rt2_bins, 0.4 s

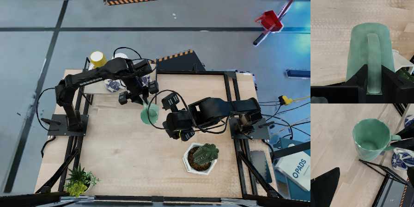R -33 -38 323, 34 48 -81, 68 46 56, 79. L 55 68 247, -31 -39 -87, 21 -92 34, 11. Camera -288 16 1037, 40 0 -92, 2 -100 0

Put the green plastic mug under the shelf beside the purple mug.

0 127 129 127 128 128 128 1 124 148 110 137 111 71 255
